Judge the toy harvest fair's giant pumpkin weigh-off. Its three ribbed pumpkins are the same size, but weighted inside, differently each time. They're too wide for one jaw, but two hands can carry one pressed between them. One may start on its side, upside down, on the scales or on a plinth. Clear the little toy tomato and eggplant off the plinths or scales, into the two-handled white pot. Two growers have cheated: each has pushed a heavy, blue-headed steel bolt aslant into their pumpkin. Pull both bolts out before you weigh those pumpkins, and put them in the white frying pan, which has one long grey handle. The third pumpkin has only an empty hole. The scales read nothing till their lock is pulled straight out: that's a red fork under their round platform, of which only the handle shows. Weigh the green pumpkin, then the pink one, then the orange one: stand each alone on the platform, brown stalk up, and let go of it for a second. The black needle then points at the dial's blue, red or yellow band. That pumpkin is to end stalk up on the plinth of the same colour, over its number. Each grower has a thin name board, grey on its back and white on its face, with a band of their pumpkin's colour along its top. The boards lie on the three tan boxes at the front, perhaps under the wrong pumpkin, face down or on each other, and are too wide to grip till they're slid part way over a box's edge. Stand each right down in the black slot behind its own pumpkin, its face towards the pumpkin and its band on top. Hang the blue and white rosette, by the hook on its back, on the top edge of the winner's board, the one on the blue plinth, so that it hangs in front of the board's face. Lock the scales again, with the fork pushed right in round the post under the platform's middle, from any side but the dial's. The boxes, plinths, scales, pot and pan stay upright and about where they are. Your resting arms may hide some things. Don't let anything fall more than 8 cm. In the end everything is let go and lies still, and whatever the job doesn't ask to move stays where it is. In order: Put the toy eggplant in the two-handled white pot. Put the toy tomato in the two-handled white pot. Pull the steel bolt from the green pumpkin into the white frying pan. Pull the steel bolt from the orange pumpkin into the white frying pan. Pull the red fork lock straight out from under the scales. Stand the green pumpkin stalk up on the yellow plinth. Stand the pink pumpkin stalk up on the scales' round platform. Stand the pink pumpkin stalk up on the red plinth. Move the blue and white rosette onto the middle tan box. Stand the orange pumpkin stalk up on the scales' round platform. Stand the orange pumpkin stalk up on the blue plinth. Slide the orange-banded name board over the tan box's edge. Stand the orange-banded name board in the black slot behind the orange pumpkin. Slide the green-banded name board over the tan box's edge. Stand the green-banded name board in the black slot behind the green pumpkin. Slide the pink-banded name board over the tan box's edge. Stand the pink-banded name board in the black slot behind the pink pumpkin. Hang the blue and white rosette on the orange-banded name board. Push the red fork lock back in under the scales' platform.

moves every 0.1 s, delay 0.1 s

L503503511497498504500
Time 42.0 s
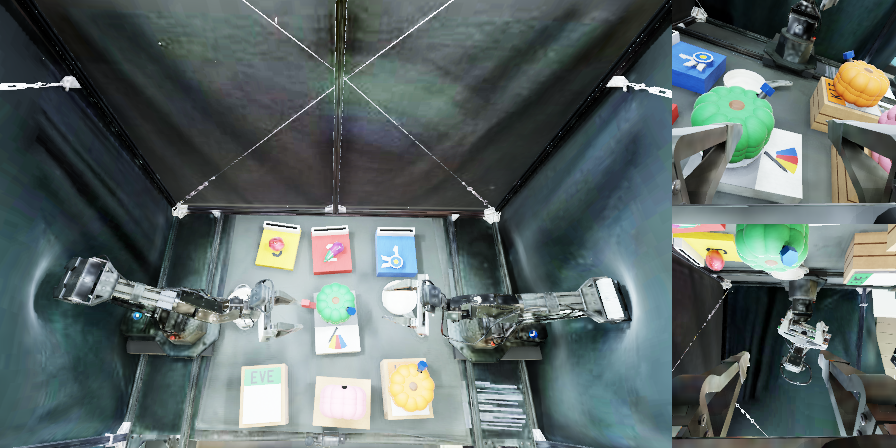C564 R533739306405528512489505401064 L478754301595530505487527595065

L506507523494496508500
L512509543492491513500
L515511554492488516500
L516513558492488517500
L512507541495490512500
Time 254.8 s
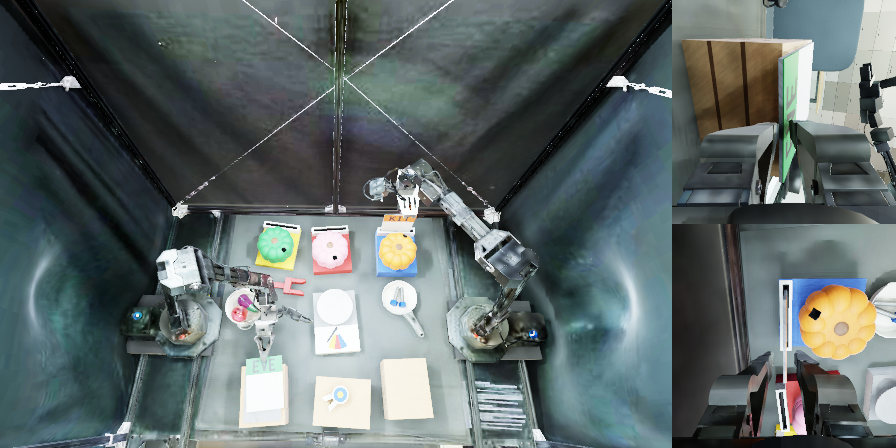C564 R554753384498600501499501400019 L449785274508527404496596527007

L499483498
L499469498
L499454498
L499446497
L500447496499500497500
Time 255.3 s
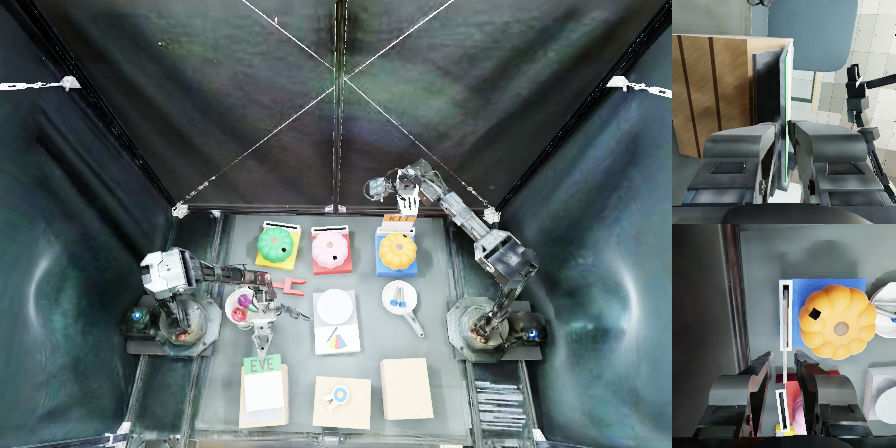C564 R554753384498600501499501400019 L449775274508527404494596527004

L500450496499501496500
L499467496499501497500
L499482497499501497497
L500492497
L500493497
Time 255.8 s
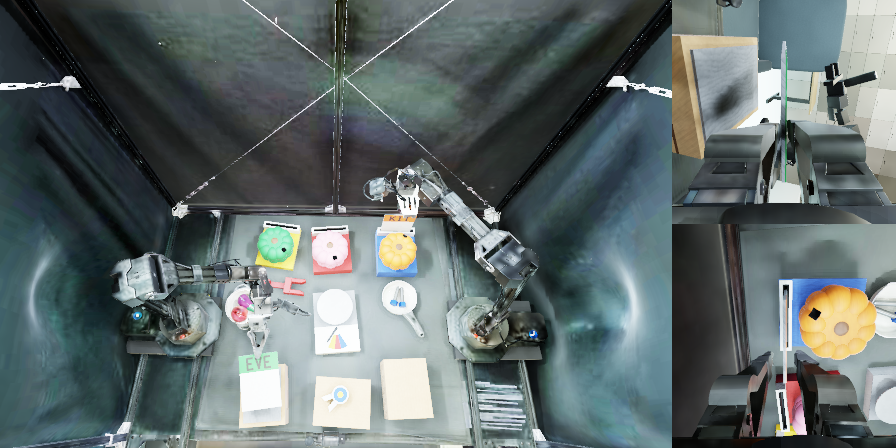C564 R554753384498600501499501400019 L448762273509528404495596527004

L500494497
L500494497
L500494497
L500494497
L500494497
L500494498
L501496499
L500498499
hold
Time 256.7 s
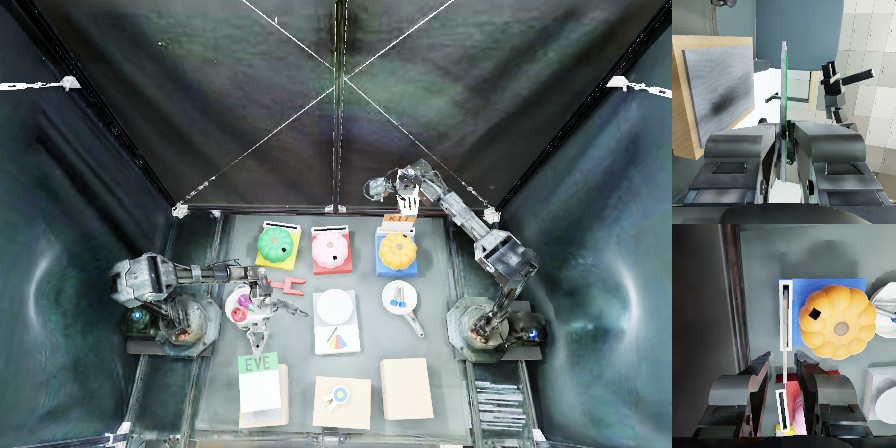C564 R554753384498600501499501400019 L448761273509527404496596527004

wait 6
L500492511508502492497
L501483523516503484497
L503475542524501478497
L504471556529497475497
L505470568532493478497
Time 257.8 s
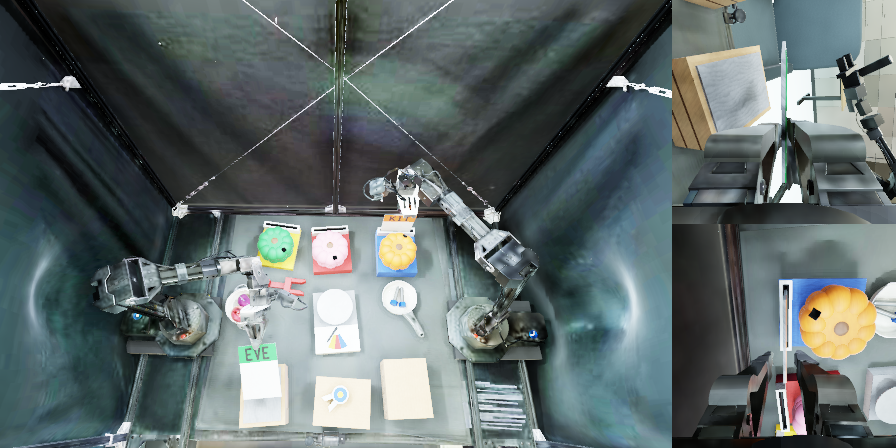C564 R554753384498600501499501400019 L449754281513543411516588545004

L505471574532491481497
L505474578531490487497
L505475580531490491497
L504477581529490495497
L503478581528491498497
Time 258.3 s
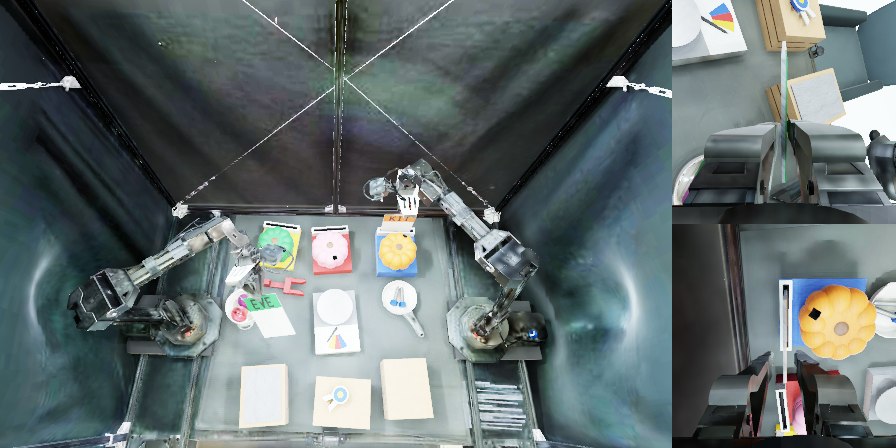C564 R554753384498600501499501400019 L450742312535573441526552581004

L503481583526492501497
L504483584525492503497
L503485585524493506497
L503487586523493507497
L502491586522494509497
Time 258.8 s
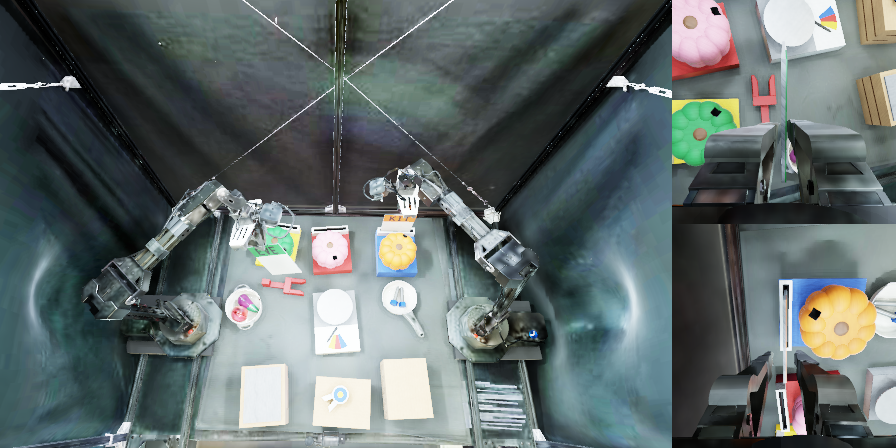C564 R554753384498600501499501400019 L452734346537590476518518597004

L501495587521494510497
L500505582519495513497
L499515578516495515497
L498529564510497517497
L497539552506498518498
